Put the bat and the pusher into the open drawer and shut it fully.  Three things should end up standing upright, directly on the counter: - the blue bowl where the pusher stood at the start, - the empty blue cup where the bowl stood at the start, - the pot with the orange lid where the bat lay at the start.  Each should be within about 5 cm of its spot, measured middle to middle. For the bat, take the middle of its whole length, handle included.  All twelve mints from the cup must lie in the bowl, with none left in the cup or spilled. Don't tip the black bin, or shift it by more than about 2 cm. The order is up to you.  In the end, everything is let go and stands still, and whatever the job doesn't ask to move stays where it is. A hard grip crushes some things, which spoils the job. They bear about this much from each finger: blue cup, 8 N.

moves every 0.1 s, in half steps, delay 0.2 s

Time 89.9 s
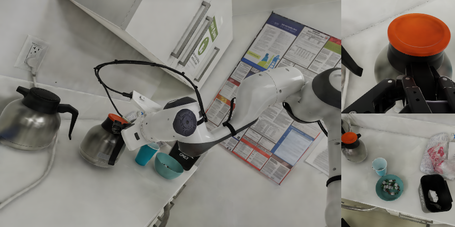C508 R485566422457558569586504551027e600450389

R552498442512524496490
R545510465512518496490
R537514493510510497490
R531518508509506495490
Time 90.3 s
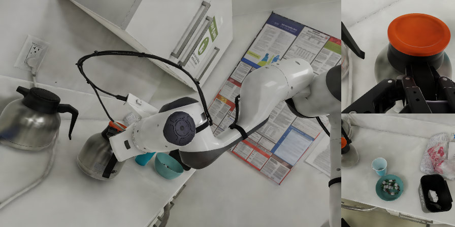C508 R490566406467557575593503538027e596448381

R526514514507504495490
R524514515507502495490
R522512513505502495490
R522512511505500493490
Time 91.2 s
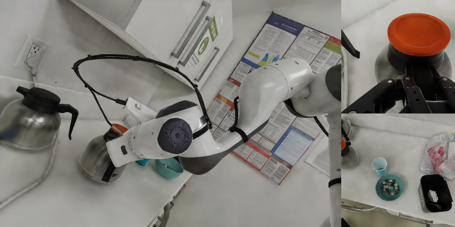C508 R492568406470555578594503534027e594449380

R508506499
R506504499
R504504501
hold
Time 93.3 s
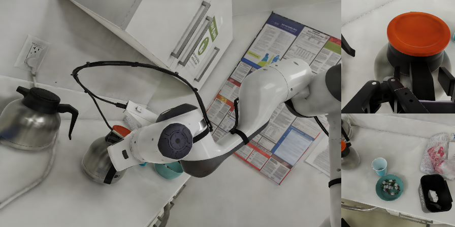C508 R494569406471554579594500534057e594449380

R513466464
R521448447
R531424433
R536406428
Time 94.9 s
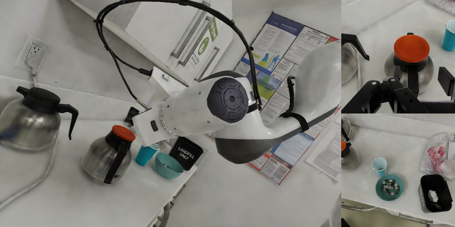C508 R499541390471555579594500534057e611433358

R505502507
R503500504
hold
hold
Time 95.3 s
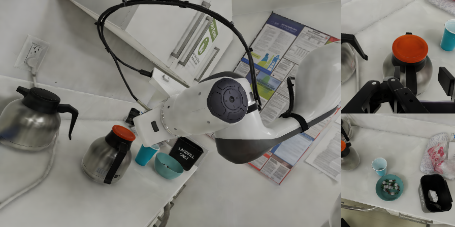C508 R500541391472555579594500534057e611433358

hold
hold
hold
hold
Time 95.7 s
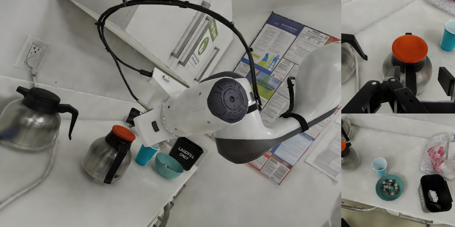C508 R500541391472555579594500534057e611433358

hold
hold
hold
hold
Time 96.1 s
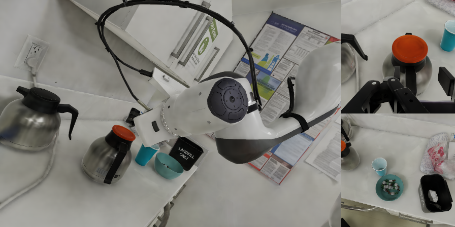C508 R500541391472555579594500534057e611433358

hold
hold
hold
hold
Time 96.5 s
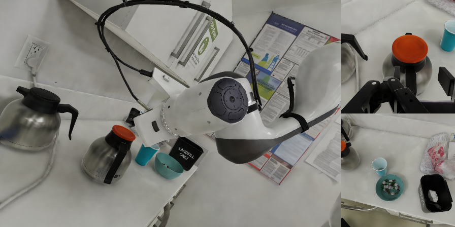C508 R500541391472555579594500534057e611433358

done
